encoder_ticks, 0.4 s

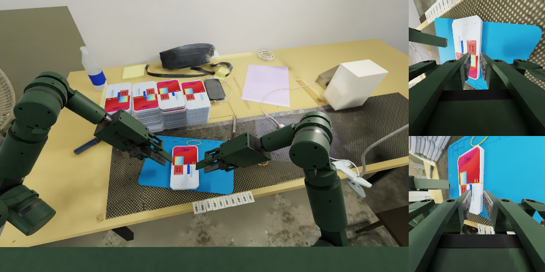R joints 126 -116 59 101 23 -107 -125, 432 2 50, 17 64 -75, 4 -77 -64, 24. L joints -126 -84 131 -118 -52 105 105, 455 124 60, 4 -53 -85, -7 84 -53, 18. Torso joints 47. Base. Head 0 50. Camera 114 1 588, 64 0 -77, 0 -100 0
3481,727,2721,3192,2312,831,626,24,619,1097,3541,710,1459,3239,3248,18,47,0,0,2048,2048,2617

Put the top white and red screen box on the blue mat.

3574,741,2736,3103,2393,813,644,25,622,1096,3543,712,1462,3236,3250,20,47,0,0,2048,2048,2616
